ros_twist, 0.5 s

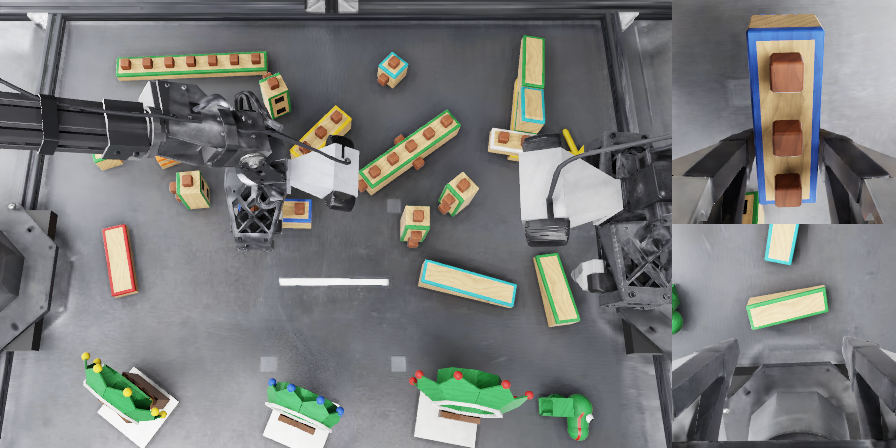R 0 -243 224, -1 11 -99, 100 -2 -1, 56. L 87 93 48, -3 5 -100, -100 2 3, 31. Camera -156 -1 806, 29 0 -96, 0 -100 0

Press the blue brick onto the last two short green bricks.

right_twist: {linear: {x: 0.000, y: 0.000, z: 0.000}, angular: {x: 0.00, y: 0.00, z: 0.00}}
right_gripper: {position: 0.057}
left_twist: {linear: {x: 0.031, y: 0.040, z: 0.070}, angular: {x: 0.03, y: -0.04, z: 1.58}}
left_gripper: {position: 0.000}
